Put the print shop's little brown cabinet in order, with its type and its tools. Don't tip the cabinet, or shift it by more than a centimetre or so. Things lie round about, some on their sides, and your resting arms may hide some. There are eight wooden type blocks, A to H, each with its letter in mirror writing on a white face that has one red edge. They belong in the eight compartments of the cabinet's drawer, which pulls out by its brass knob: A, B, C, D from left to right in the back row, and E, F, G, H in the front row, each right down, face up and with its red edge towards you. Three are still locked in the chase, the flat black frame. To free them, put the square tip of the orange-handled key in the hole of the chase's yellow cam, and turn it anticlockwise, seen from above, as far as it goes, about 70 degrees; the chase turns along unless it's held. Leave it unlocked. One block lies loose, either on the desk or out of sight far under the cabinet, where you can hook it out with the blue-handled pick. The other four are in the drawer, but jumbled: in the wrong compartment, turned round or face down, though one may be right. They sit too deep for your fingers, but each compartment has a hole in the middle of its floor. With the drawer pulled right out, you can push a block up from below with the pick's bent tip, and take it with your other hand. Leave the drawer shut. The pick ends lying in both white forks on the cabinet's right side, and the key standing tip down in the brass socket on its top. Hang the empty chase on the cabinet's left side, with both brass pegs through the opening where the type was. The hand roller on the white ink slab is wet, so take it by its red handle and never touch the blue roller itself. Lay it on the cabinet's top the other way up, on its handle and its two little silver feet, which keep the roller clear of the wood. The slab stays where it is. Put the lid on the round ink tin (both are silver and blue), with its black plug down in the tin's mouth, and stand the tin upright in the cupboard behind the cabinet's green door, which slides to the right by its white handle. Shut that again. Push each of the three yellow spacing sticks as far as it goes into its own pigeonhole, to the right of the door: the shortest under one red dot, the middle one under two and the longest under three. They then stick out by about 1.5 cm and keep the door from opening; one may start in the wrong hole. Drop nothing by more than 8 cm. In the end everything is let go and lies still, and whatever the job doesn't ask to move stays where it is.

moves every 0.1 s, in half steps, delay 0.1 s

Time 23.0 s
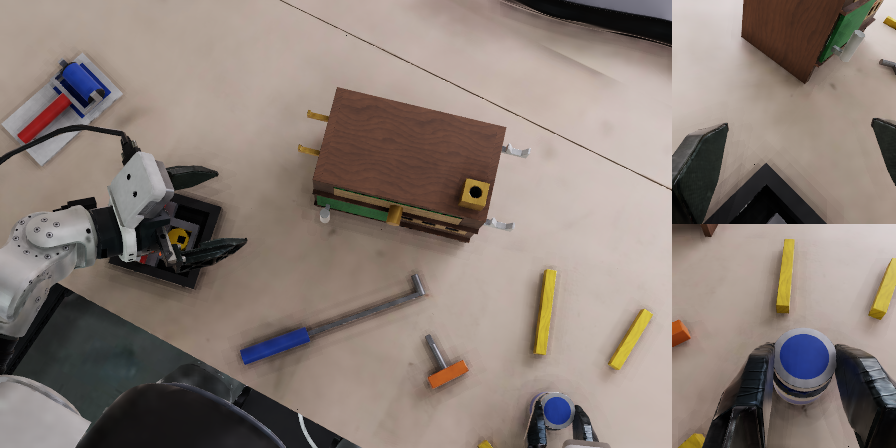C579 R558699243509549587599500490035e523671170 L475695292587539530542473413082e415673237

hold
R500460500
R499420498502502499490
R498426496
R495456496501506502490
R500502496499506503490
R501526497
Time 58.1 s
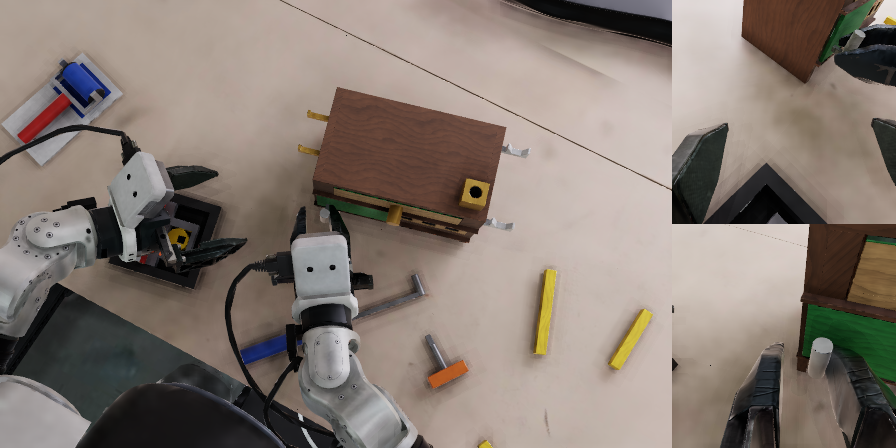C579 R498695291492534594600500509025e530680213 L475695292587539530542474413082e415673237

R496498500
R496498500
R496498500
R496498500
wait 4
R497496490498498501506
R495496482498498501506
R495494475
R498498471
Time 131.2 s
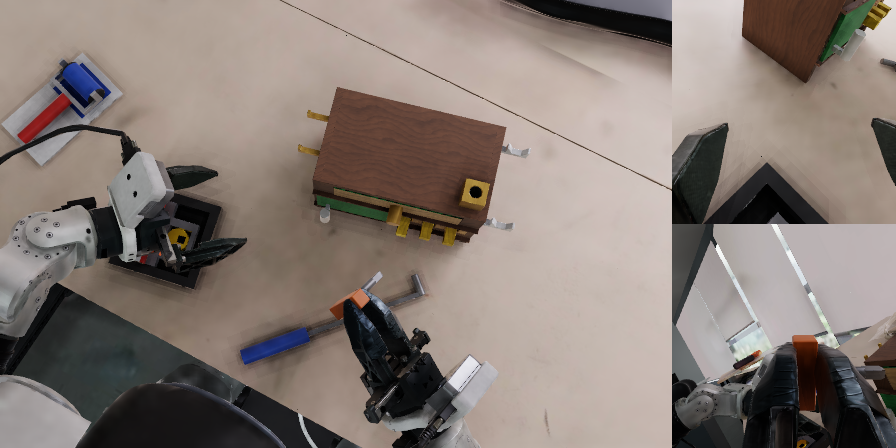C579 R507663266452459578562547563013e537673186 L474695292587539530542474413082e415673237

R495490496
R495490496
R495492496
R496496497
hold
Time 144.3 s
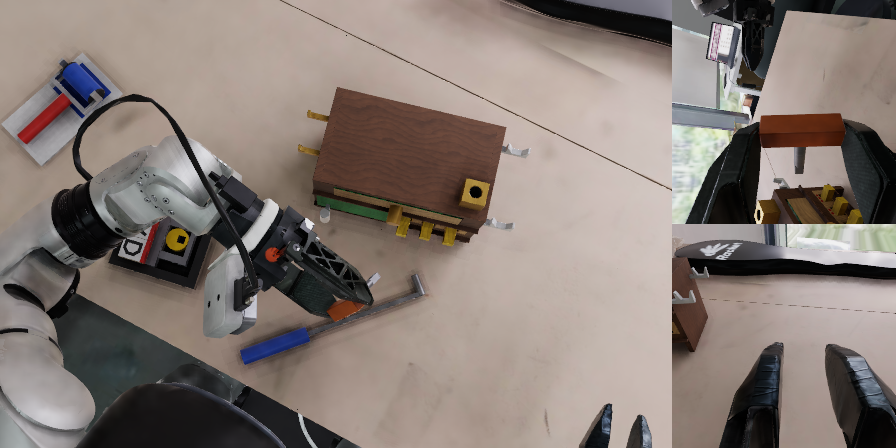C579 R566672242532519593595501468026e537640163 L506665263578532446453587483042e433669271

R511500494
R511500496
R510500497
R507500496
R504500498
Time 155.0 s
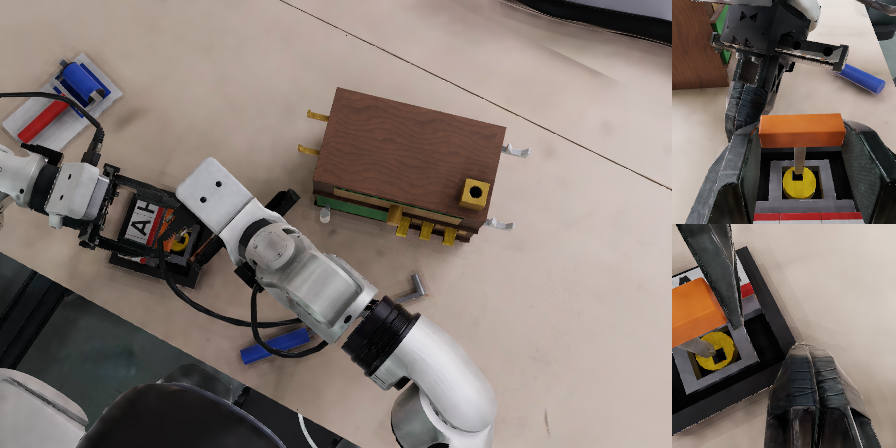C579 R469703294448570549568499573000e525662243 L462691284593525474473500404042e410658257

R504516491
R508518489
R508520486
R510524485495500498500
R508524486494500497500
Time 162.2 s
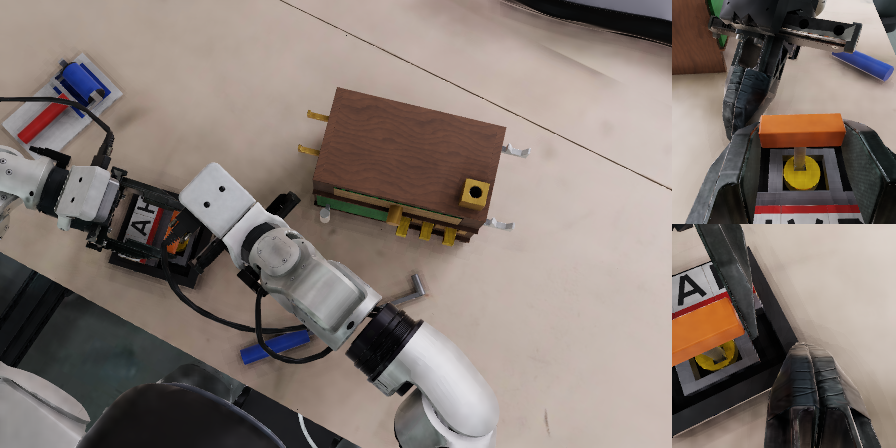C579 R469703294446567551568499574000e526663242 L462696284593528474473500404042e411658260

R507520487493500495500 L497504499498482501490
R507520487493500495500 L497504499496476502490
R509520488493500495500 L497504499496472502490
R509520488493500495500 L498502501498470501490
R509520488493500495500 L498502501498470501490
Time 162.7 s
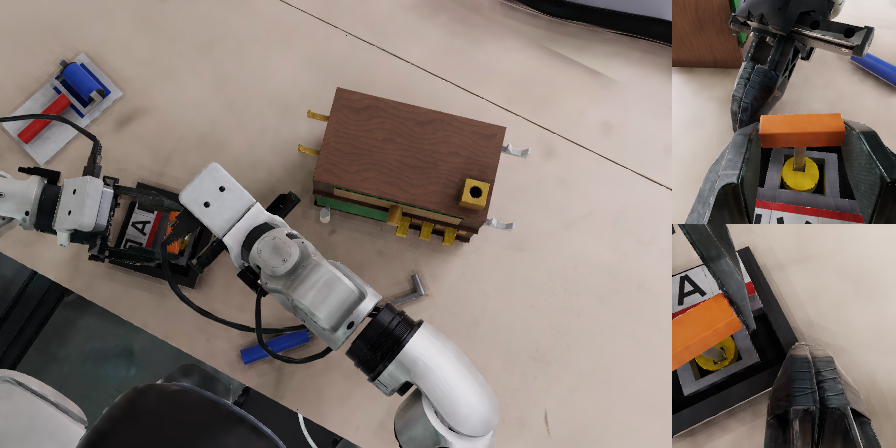C579 R469703294446567551568499574000e526663242 L462696284596527490489500401042e409656256

R507520487493500495500 L500502500499472503490
R507520487493500495500 L500502500499472503490
R509520488493500495500 L500502500499472503490
R509520488493500495500 L498502501498470501490
R509520488493500495500 L498502501498470501490
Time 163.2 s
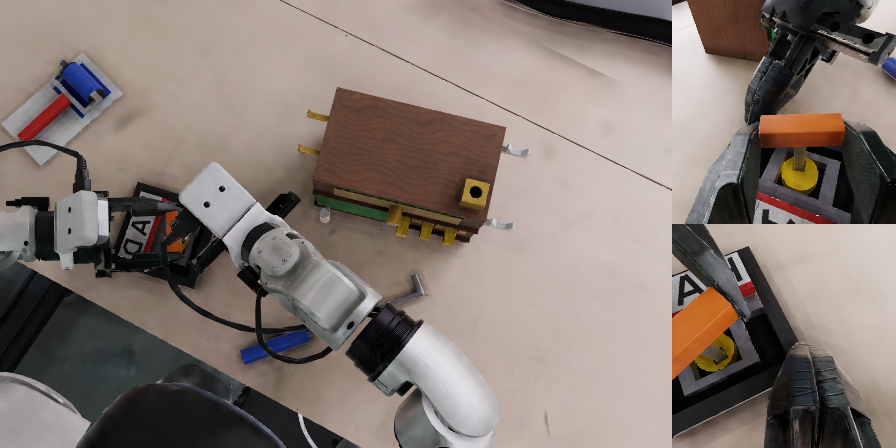C579 R469703294446567551568499574000e526663242 L462696285596527512512500401042e405652252

R508520486493500495500 L498502501499470503490
R507520487493500495500 L500502500497472504490
R507520487493500495500 L499502498497472504490
R509520488493500495500 L499502498498472501490
R509520488493500495500 L499502498498470501490
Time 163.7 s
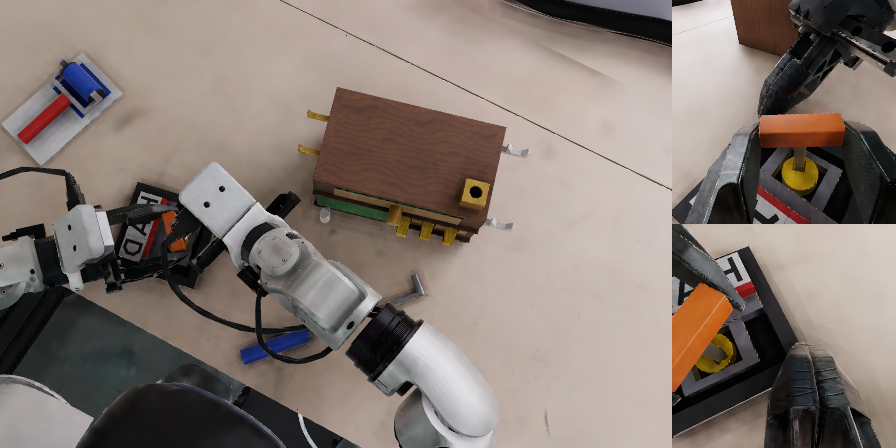C579 R469703294446567551568499574000e526663242 L462696285590527534536499407042e403650249

R509520488493500495500 L499504498498470501490
R509520488493500495500 L499504498498470501490
R509520488493500495500 L499504498498470501490
R509520488493500495500 L499502498499470503490
R508520489493500495500 L499504498497470504490
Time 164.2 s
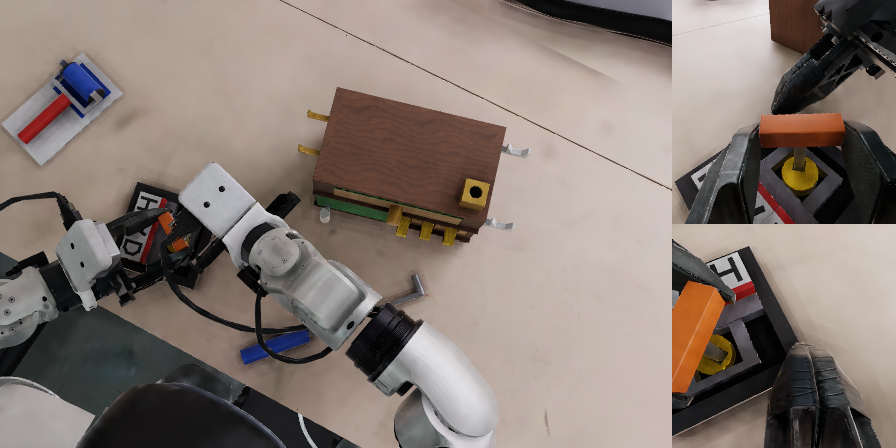C579 R469703294446567551568499574000e526663242 L462696286581527552554499416042e403650245

R509520488493500495500 L499504498498470501490
R509520488493500495500 L499504498498470501490
R508520486493500495500 L498504496498470501490
R507520487493500495500 L498504496496470502490
R507520487493500495500 L498504496496470502490
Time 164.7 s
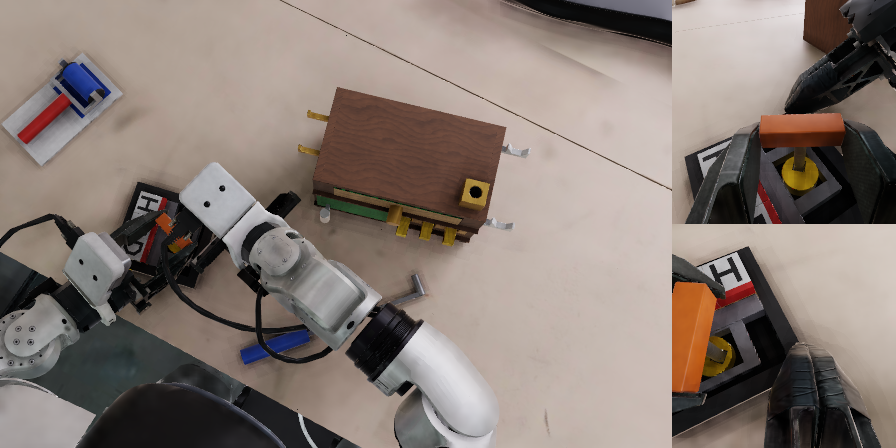C579 R469703295446567551568499574000e526663242 L462696286567527569572499430042e403653240

R508520486493500495500 L498504496496470502490
R508520486493500495500 L499504494497470504490
R508520486493500495500 L499504494497470504490
R506520485493500495500 L499502494496472502490
R506520485493500495500 L499504494496476502490e512524468
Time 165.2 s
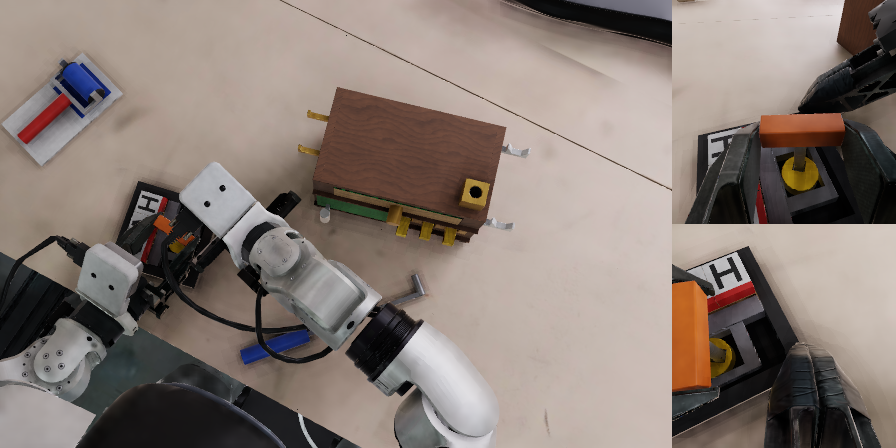C579 R469703295446567551568499573000e526663242 L461696287548527583587498450042e404658235

R508520486493500495500 L499504494498480501490e513522470
R508520486491500496500 L499502494499488503490
R506520485491500496500 L501502493
R506520485491500496500 L501502493
R508520486493500495500 L501504493
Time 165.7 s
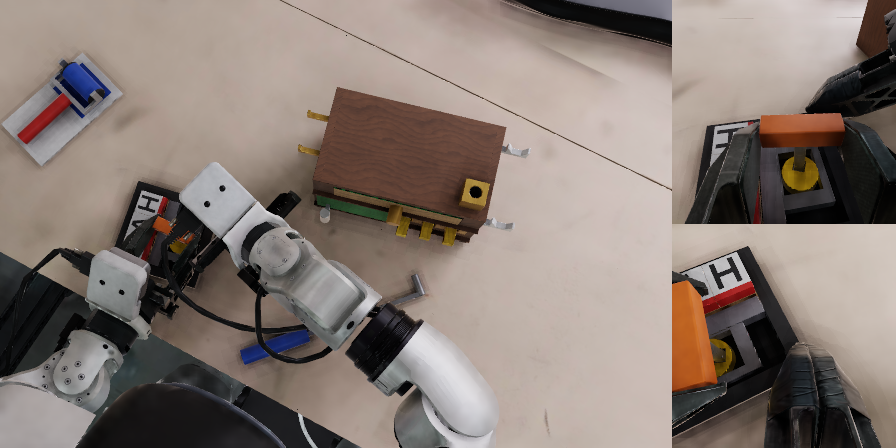C579 R469703295446567551568499573000e526663242 L461696287541527587591499458042e406661231

R509520488493500495500 L501502493
R508520486493500495500 L501502493
R508520486493500495500 L501502493
R508520486493500495500 L500502496
R507520487494500497500 L500502496
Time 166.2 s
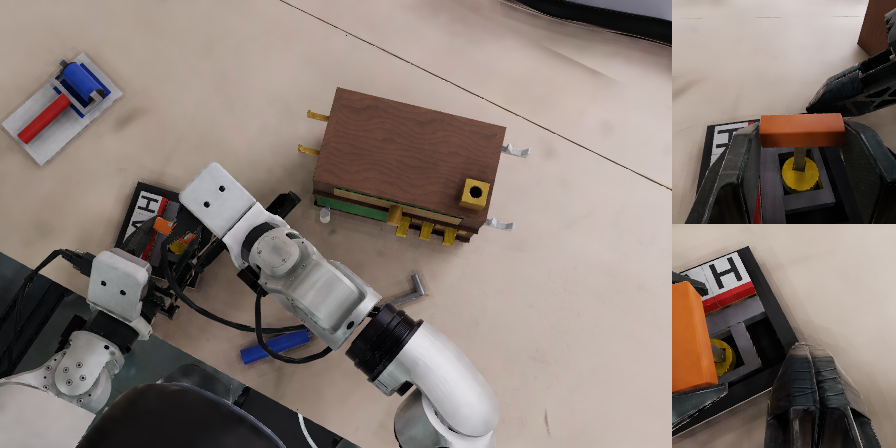C579 R469703295446567551568499574000e526663242 L461696286540527588591499459042e406661231

R507520487494500497500 L500502496
R507520487493500495500 L501502497
R509520488493500495500
R509520488493500495500
R509520488493500495500 L500502500500494500490
R509520488493500495500 L500502500500486500490
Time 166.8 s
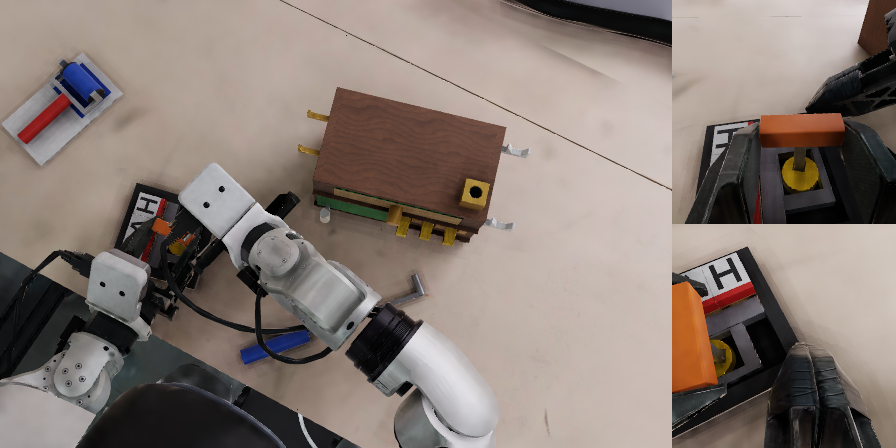C579 R469703294445567551568499574000e526663242 L461696286539527588591499459042e406661231

R509520488493500495500 L500500500500488500490
R509520488493500495500
R509520488493500495500
R509520488493500495500
R509520488493502495500
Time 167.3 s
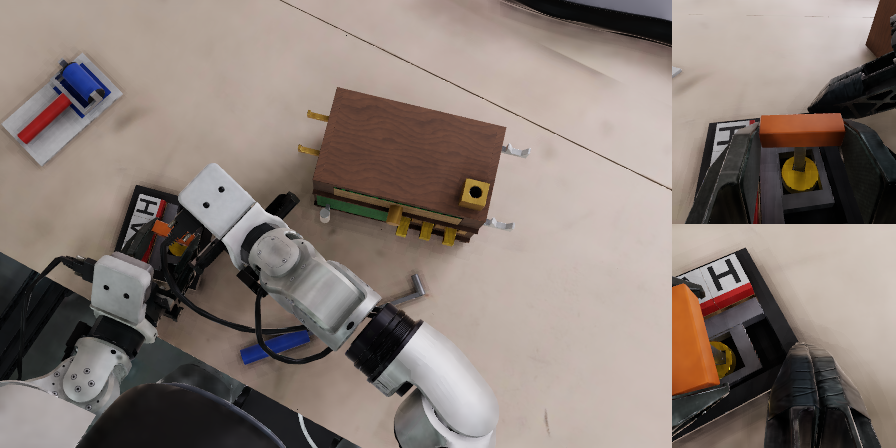C579 R469703294445567551567499574000e526663242 L461696286535527590593499464042e407662229

R509520488493502495500
R509520488493500495500
R509520488493500495500
R509520488493500495500
R509520488493502495500
R509520488493502495500
R509520488493500495500
R509520488493500495500
R503508494496500497500
R500498500500500500500
R501492502
R500486500
R502478499
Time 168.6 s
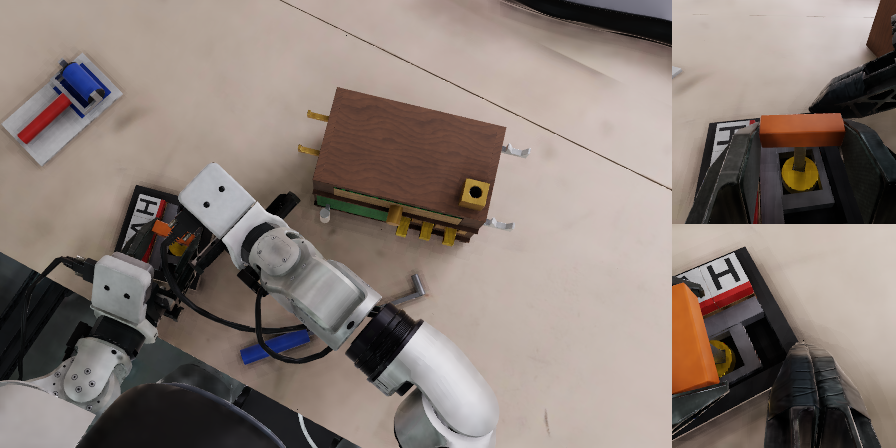C579 R469703294446568550567499574000e526663242 L461696286534527590593499465042e407662229

R497466499
R485458493
R472458486
R469454481
R469450481
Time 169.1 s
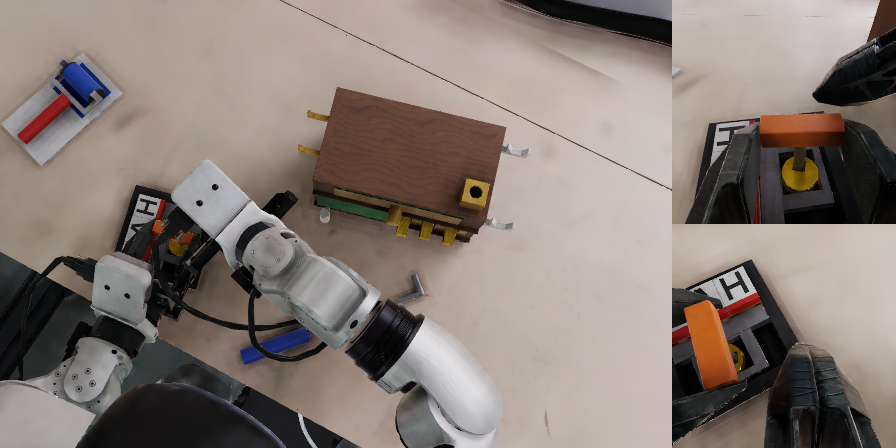C579 R467697293447569550568498573000e526661244 L461696286534527590593499464042e407663229

R484446484
R492444486
R503444489
R512446493
R515446494
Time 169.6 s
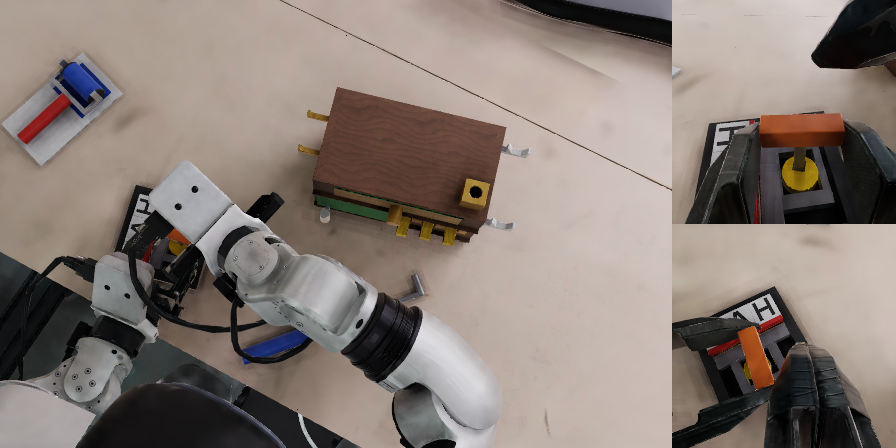C579 R467688290447568550567498574000e526658245 L461696286534527590593499464042e407663229

R515446494
R518446495
R519448497
R510464497e504490503
R501480497
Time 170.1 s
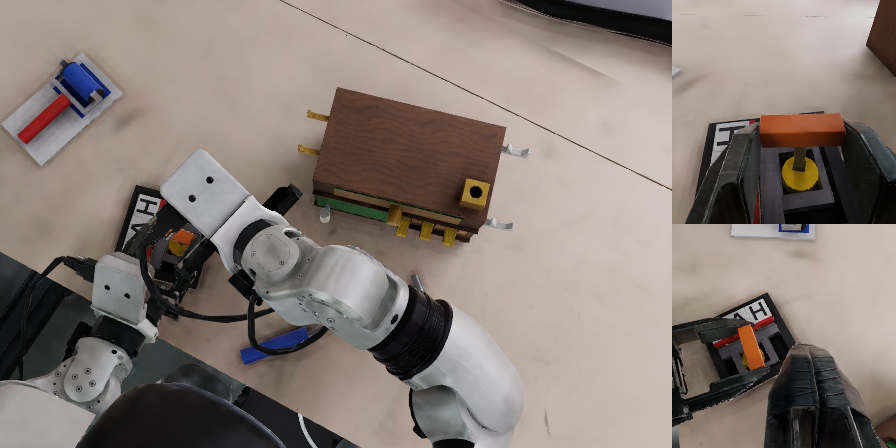C579 R472677290447568550567498574000e529654246 L461696286534527590593499464042e407663229

R499490498
R497494499
R497494499
R497496499
hold
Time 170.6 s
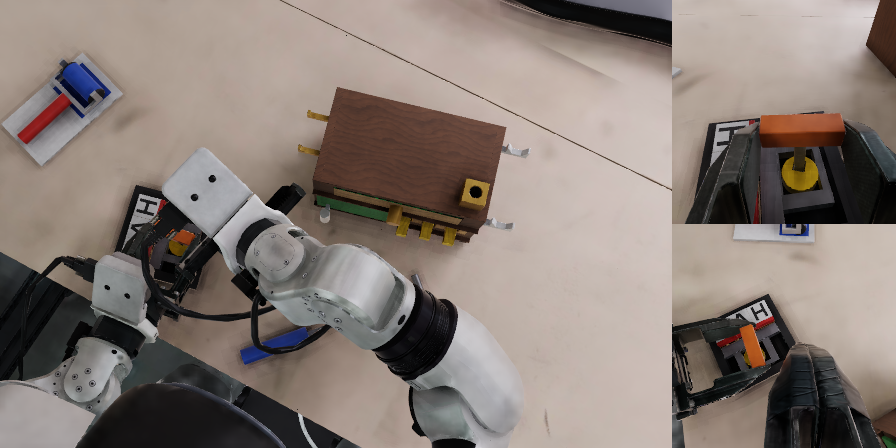C579 R471676290446568550567499574000e529654246 L461696286534527590593499464042e407663229

hold
hold
hold
L502500499500512500490
L502496499500526500490
R515492499500510513500 L500486500500520500490
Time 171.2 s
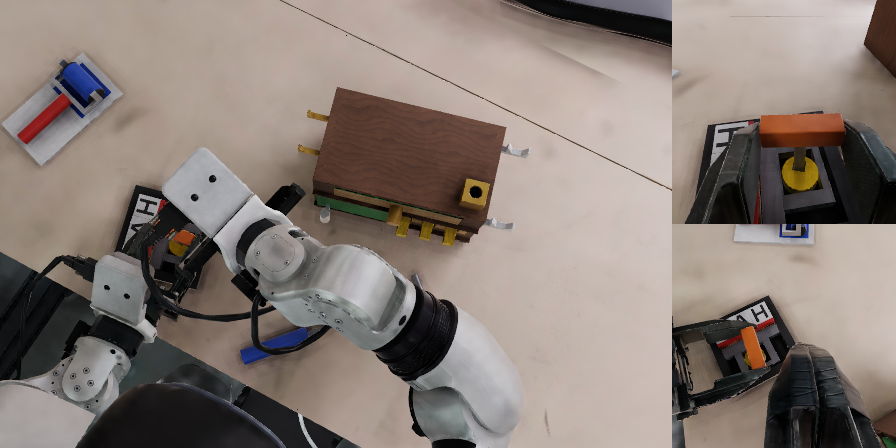C579 R471676290446568550567499574000e530655245 L461696286538527588592500460042e406662230

R533484498501518527500 L498478501499508498490
R545476496501524536500 L499468503
R546470497504524537500 L503460505
R544468497507522537500 L506450506503500494490
R544468497507522537500 L508446507503500494490
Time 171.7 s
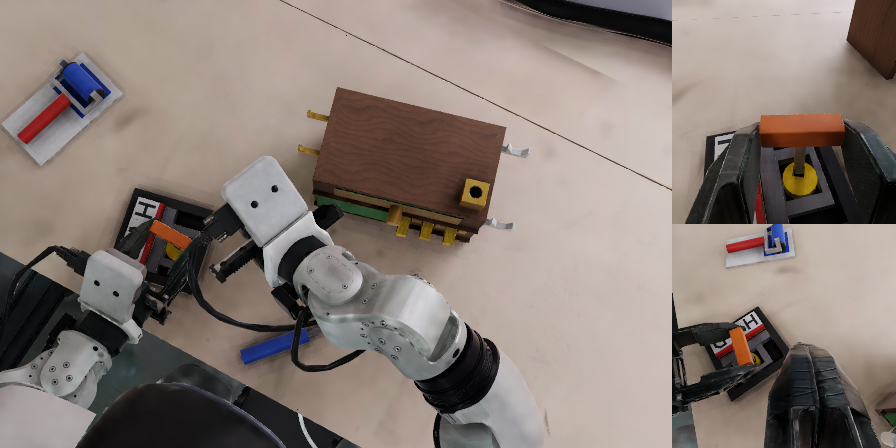C579 R480674289442556559577514563000e536661237 L461693285544530584589501453042e403656233

R543470495507522533500 L532438508503510494490
R540474494506520528500 L556436510505520493490
R536478494506516524500 L565442510505524493490
R539482492505518522500 L569446510503524494490
R545484491505520522500 L575450507503528494490
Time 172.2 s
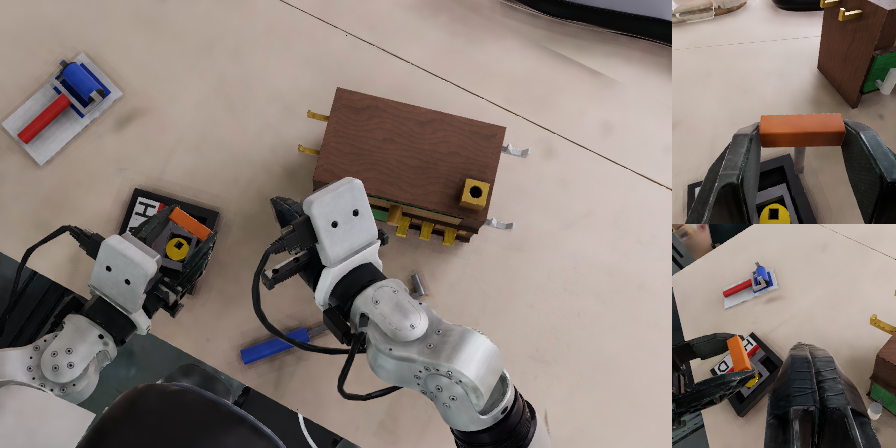C579 R490670288442541570581531550000e540668225 L469683286554530579583500444042e403653240

R543488490506520519500 L568456504503526496490
R546488488508520519500 L567458502503526496490
R551490486507522517500 L572456502503528496490
R551492488506522515500 L567460502502528495490
R554492486507524512500 L566464500498528496490
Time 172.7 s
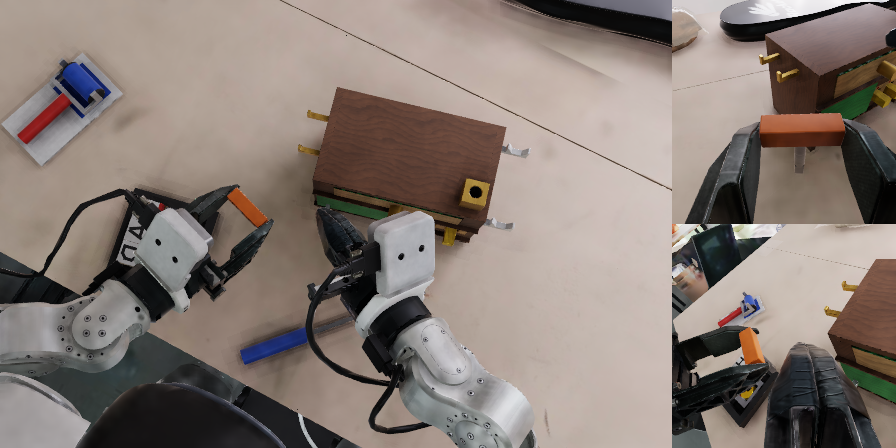C579 R502668285450529582583544535000e541673212 L486674288570527566568501427042e408656254

R559496483508526511500 L570462503499530498490e538502566
R559498483507526508500 L565464503501526497490
R560496481508526507500 L563470502499526498490
R566498475507528505500 L568466504499528498490
R563500474506526503500 L566462507501526497490
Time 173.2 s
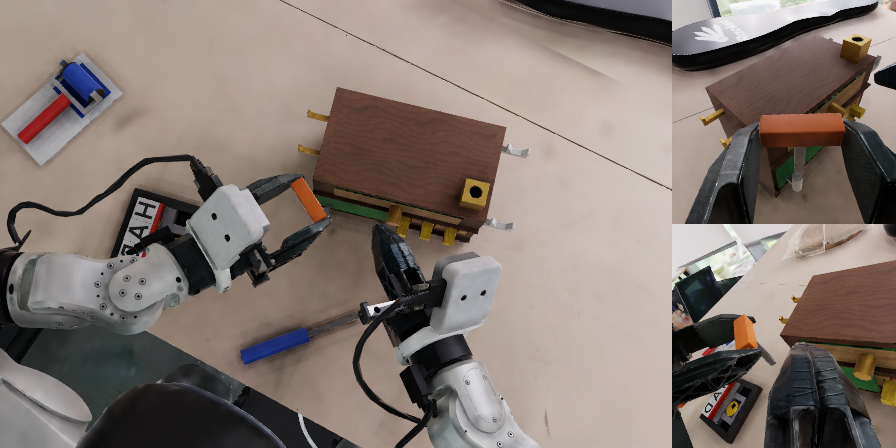C579 R514668281464523591584550521000e540675201 L499668288582527551553501415042e415658265

R564498472507526501500 L563466507499526498490
R567500468507528496500 L564464508499526498490
R568504465504528495500 L565458510502524495490
R566502462504526491500 L565458510502524495490
R568502458503526489500 L566456512502526495490
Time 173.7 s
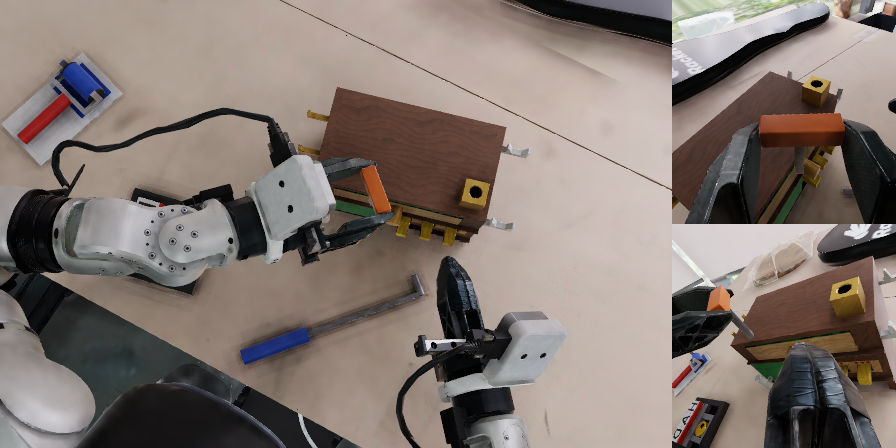C579 R530669273487519597587550502000e536674186 L515662289591528531532501405042e429657277

R567504456504526486500 L566452512502526495490
R566502455502524483500 L567452514502524495490
R564504451500522479500 L568452513503524494490
R563504452499522478500 L567450514505524493490
R562504448497520474500 L554478516505520493490
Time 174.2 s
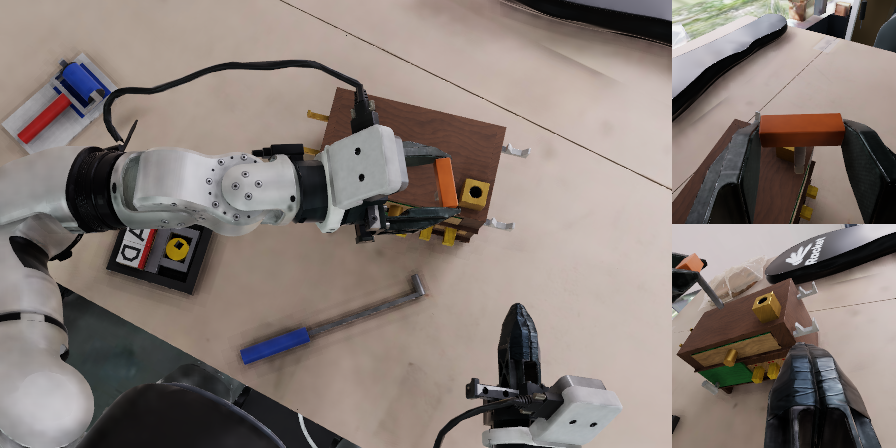C579 R544670263507518598590542486000e531671176 L528657289595529512513499401042e440654282

R562506446495518473500e482468455 L543506515504514491490
R555508450493514474500e487468459 L534514513506510490490
R553508451491512471500 L524492510508506489490
R549506453491510471500 L512476509508502489490
R543508454489510472500 L505476509505500493490
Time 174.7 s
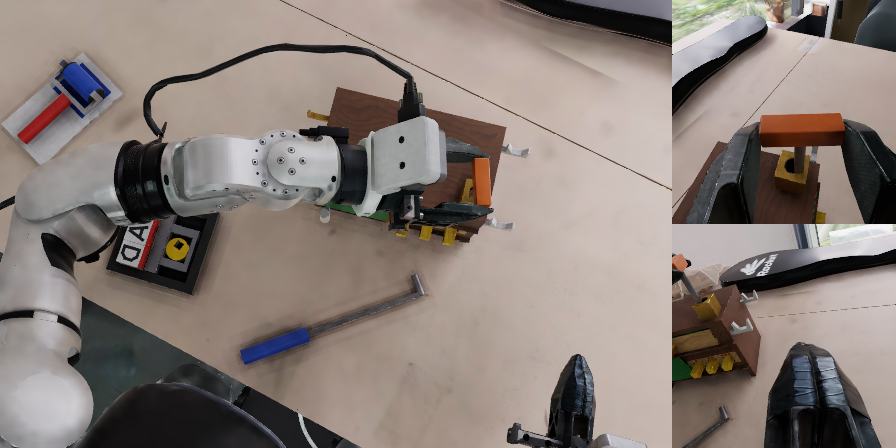C579 R558671251524518595594522473000e527665167 L535662290596527502503499400042e446656283

R527506469492506481500 L505474509503498494490
R522508474492504486500 L505476509503498494490
R519510476491504487500 L504476507503498494490
R520512473491504487500 L506476506503500494490
R517510477492504489500 L505476504503500494490
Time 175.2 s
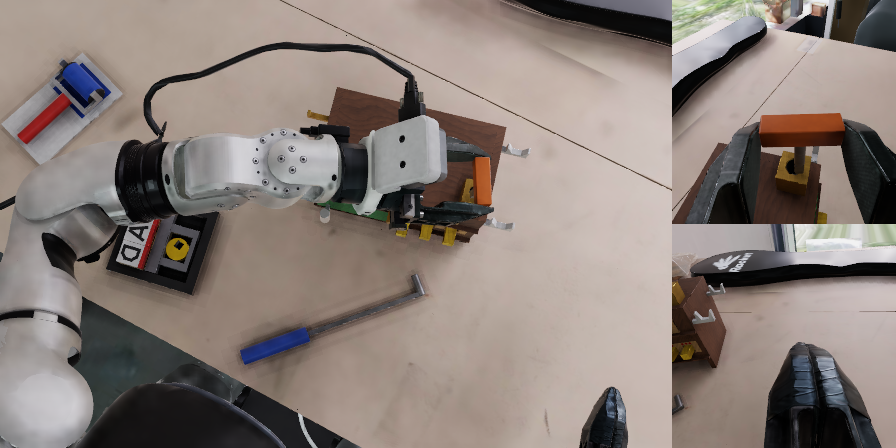C579 R563671246529518594594510469000e525663165 L535662290596527502503499400042e446655283

R514510481492502490500 L504478503503500494490
R513510482493502492500 L503484501
R512512480493502492500 L504490498
R512512480492504493500 L502494499
R509512484492502493500 L501496497
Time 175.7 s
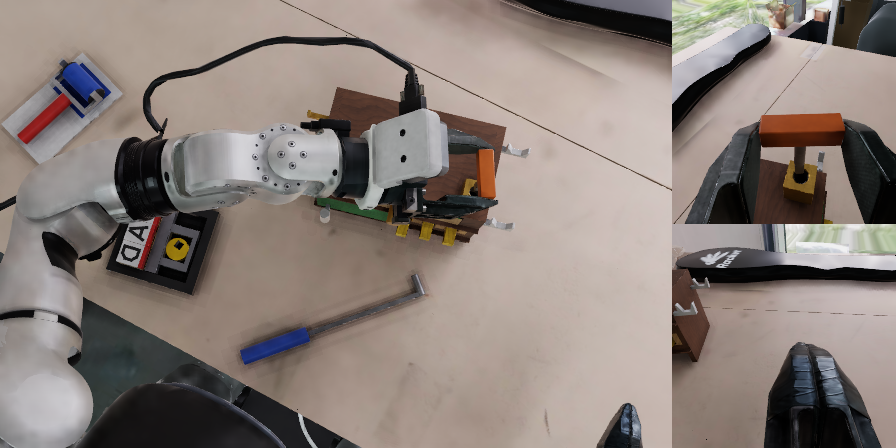C579 R566671243533518593594502466000e523662164 L536660291597525503503501400042e447655283

R505510488494502497500
R501510493
R499510494
R497510495
R497510495
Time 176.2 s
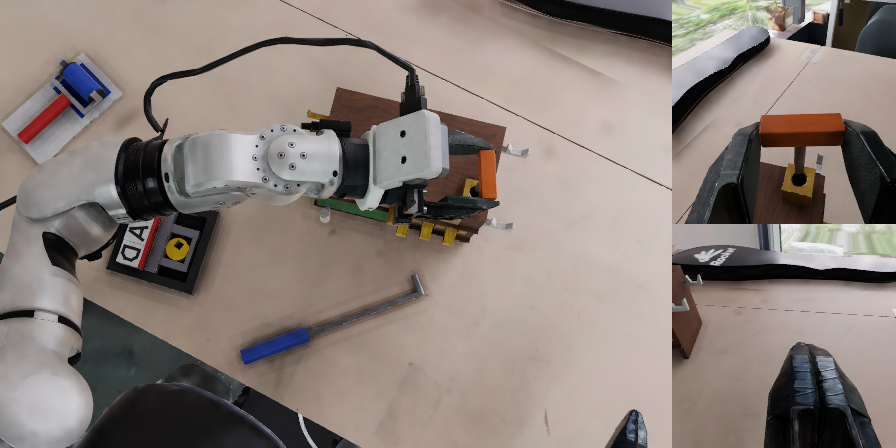C579 R567671242534518592594501466000e523662163 L536659291597525503503501400042e447655283

R498508496
R497504499
R497504499
hold
hold
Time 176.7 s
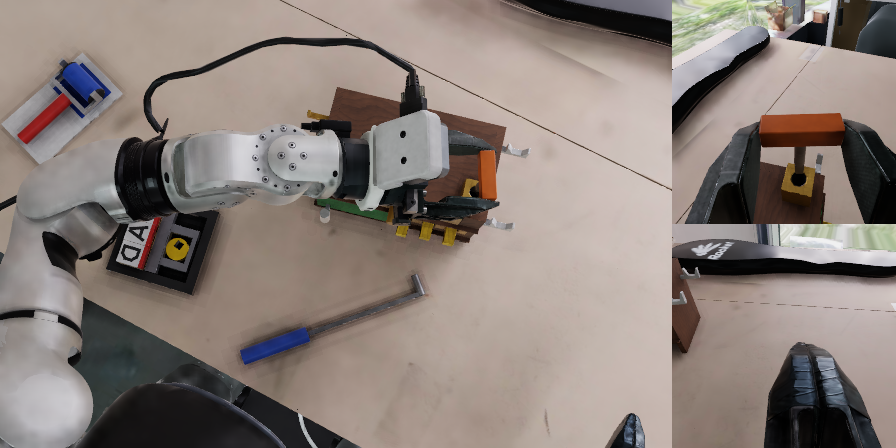C579 R567672241534520592594500465000e523661163 L536659291597525503503501400042e447655283

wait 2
L498506501
L497512499
L499514498498498501490
L499514498
L499512498
L500512496
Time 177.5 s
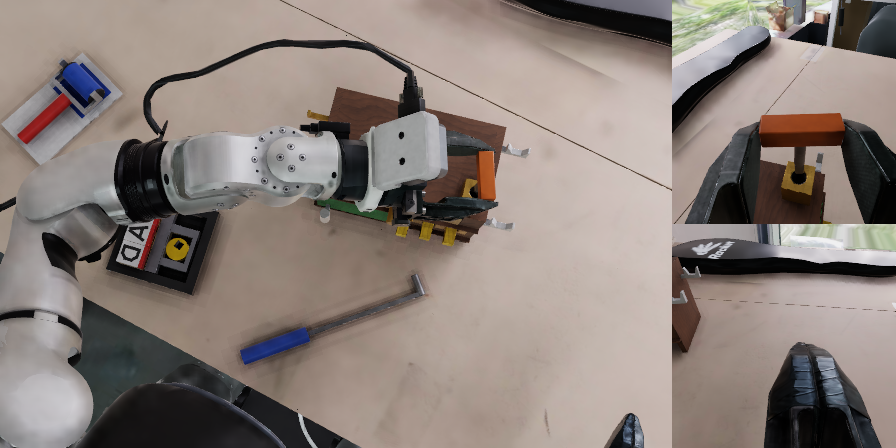C579 R567672241534520592594500465000e523661163 L535660291597525503503501400042e446655283

L499512498
L501512497
L501514497
L499512498
L500510500
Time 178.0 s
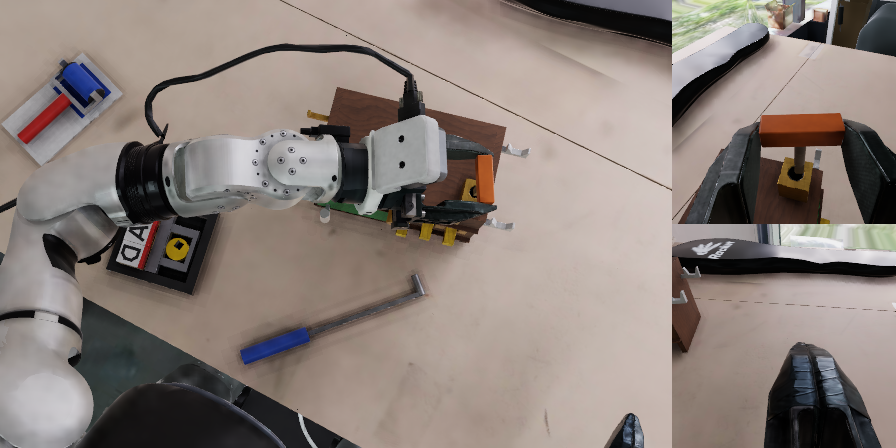C579 R567672241534520592594500465000e523661163 L535661290597525503503500400042e446656283

L500510500
L500510500
L500508500
L501506502
L501504502
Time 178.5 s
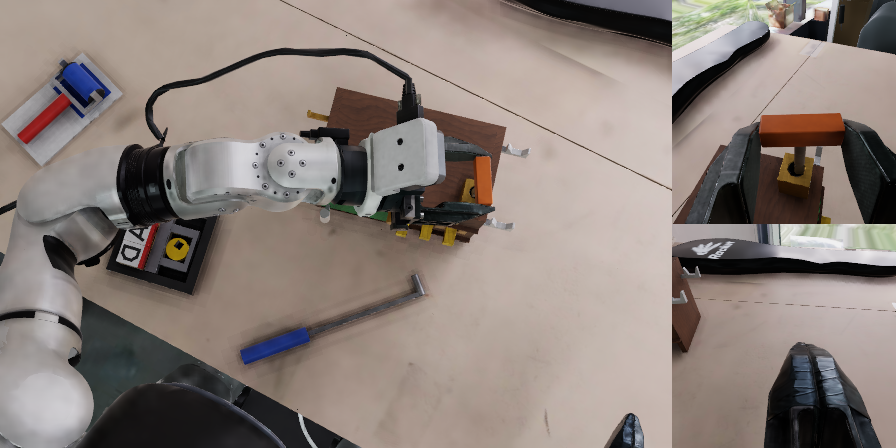C579 R567672241534520592594500465000e523661163 L535662291597525504504500400042e446657282

L501504502
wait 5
L500504500
L500510500
L500512500
L500514500
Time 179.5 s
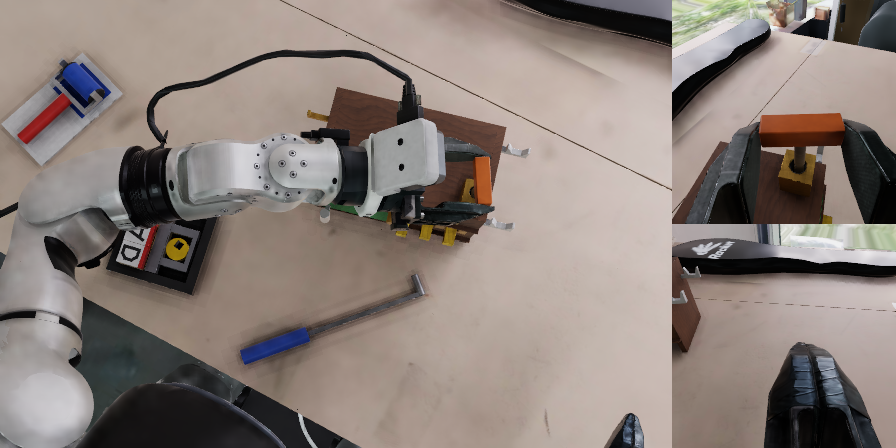C579 R567672241534520592594500465000e523661163 L535664291597525504504500400042e446657282

L500510500
L500510500
L500504500
hold
hold
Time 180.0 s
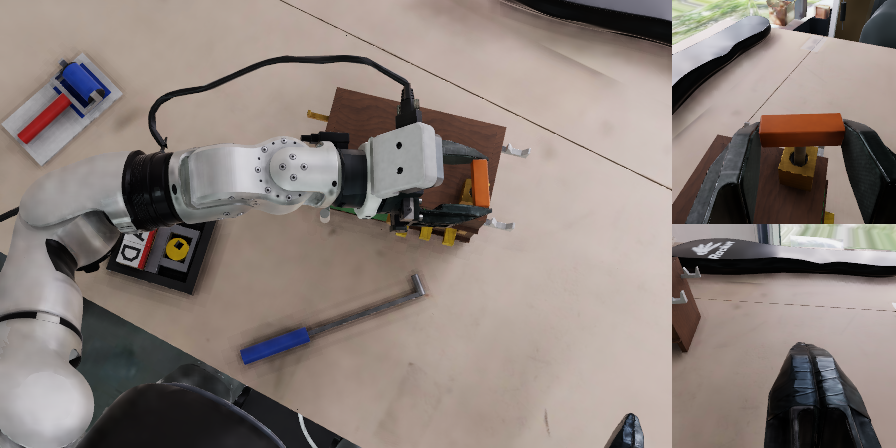C579 R567672241534520592594500465000e523661163 L535666291597525504504500400042e446658281

hold
R500500500500500500540 L500500500500500500514
R500500500500500500540 L500500500500500500514
R500500500500500500534 L500500500500500500512
R500500500500500500514
hold
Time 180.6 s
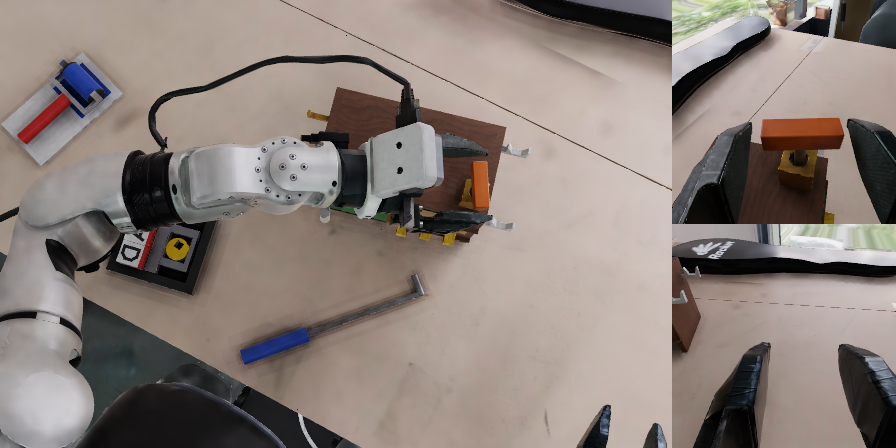C579 R567672241534520592594500465044e523661163 L535666291597525504504500400054e446658281

hold
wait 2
R485496506499494485500 L493490499
R469494515495486471500 L486480499
R456492520494482460500 L474470498
R454494521496482459500 L470460498498498496500
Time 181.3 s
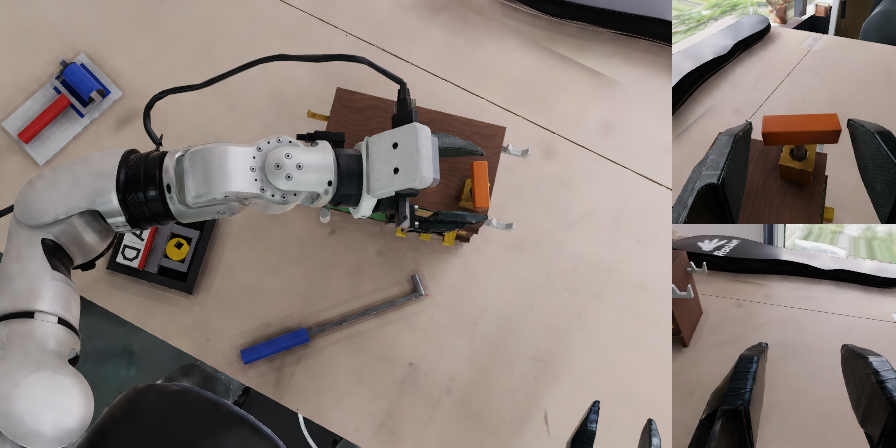C579 R563671243531518593595486471044e522662163 L533665291596526504504501400054e443658281

R454496521496480459500 L452464508490490485500
R452500521496480459500 L434472513480484477500
R453502523496478459500 L423476522475478471500
R454504525496478459500 L426468522477476467500
R460508527496478463500 L425472525482474471500
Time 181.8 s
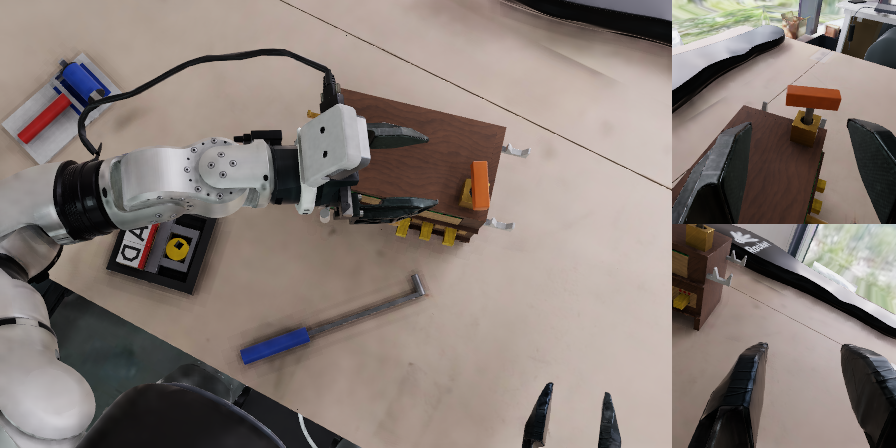C579 R554671247522514597590460485044e521662163 L521662294598517512514488402054e432659277

R463510525497480465500 L423478526488474474500
R472512520497484474500 L435480522492478481500
R474512519498486476500 L435484519494478485500
R474512519498486476500 L429488521496476489500
R474512519498484476500 L426494522497472490500e452494449
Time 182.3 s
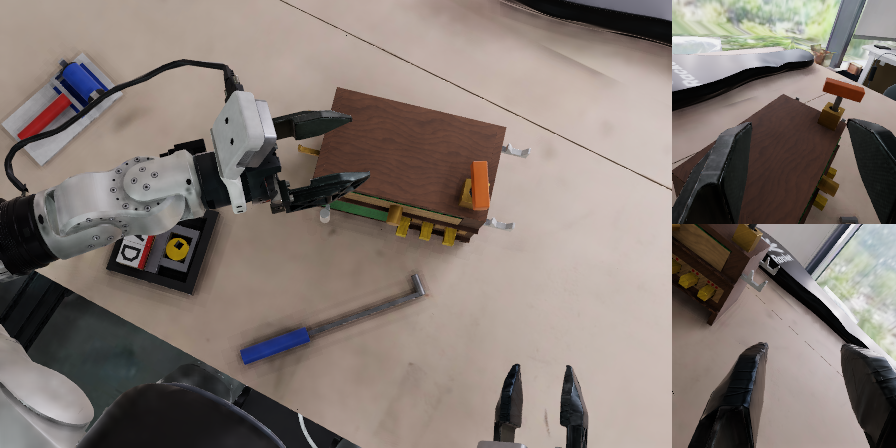C579 R547673252511512599578438499044e523664165 L503663299595507531532476408054e417659266

R474512519495484475500 L425492521500472491500e456490449
R475512521495484475500 L422492520502472495500
R475514521496484477500 L424494519504474498500
R475514521498484476500 L425494516505474502500
R475516521498482476500 L422500515505474504500
